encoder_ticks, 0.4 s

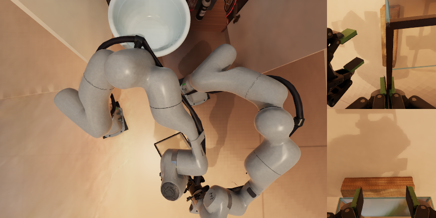R joints 27 -56 117 -97 41 107 -53, -540 -44 83, 28 2 -96, -11 99 -1, 66. L joints 119 -55 92 -134 90 121 62, -454 -45 152, -21 -34 -92, 96 10 -25, 6. Camera -109 41 962, 1 -10 -100, -35 -93 9
2351,1410,3383,945,2511,3266,1443,66,3400,1422,3098,527,3075,3429,2753,6

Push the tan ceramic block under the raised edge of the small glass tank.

2355,1408,3379,956,2507,3253,1469,66,3363,1425,3115,559,3065,3408,2764,0
